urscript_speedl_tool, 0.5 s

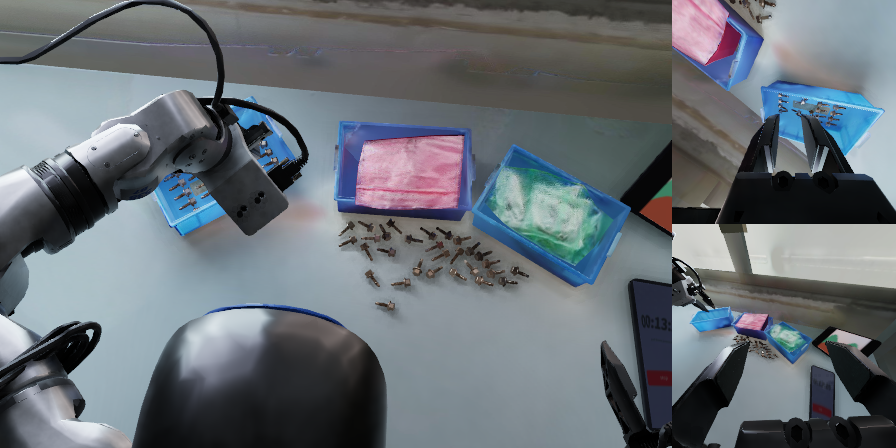R 261 676 113, -27 26 92, 96 4 27, 82. L -96 783 313, 19 96 21, -79 28 -55, 23. Camera 880, 0 95 30, 100 0 0

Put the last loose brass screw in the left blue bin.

speedl(in_tool([0.000, 0.000, 0.000, 0.00, 0.00, 0.00]), a=5) # right
rq_move(0) # right
speedl(in_tool([0.108, -0.037, 0.009, -0.18, 0.11, -0.08]), a=5) # left
rq_move(183) # left
